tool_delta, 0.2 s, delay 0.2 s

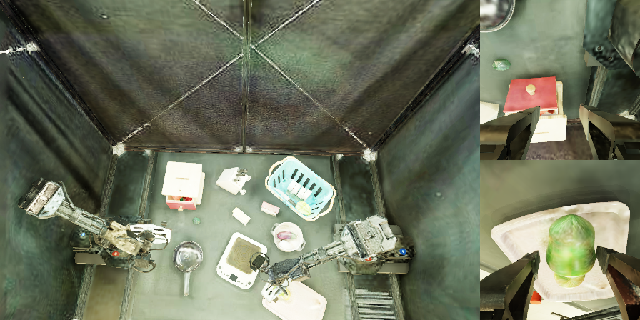R 157 1221 45, 13 97 -20, 69 6 72, 62. L -305 1094 264, -2 86 50, -99 -7 8, 46. Camera 1259, 0 90 43, 100 0 0

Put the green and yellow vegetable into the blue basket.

R499502508499499500499 L500500500500500500499
